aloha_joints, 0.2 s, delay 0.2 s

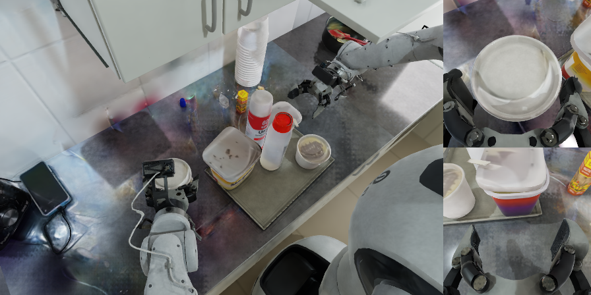R joints 20 -34 -58 -70 -52 -48 -58, 432 -263 65, 11 92 -37, 99 -12 0, 108. L joints 53 -20 -43 -113 22 0 -19, 493 220 114, 72 -51 -48, -58 -82 0, 120. Camera 169 358 820, 37 -37 -85, -69 -72 1
[0.930, -0.342, -0.754, -1.967, 0.383, 0.006, -0.330, 1.00, 0.341, -0.593, -1.014, -1.220, -0.900, -0.835, -1.014, 0.89]

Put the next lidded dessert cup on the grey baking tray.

[0.925, -0.356, -0.751, -1.961, 0.386, 0.015, -0.327, 0.84, 0.341, -0.593, -1.014, -1.220, -0.900, -0.835, -1.014, 0.90]
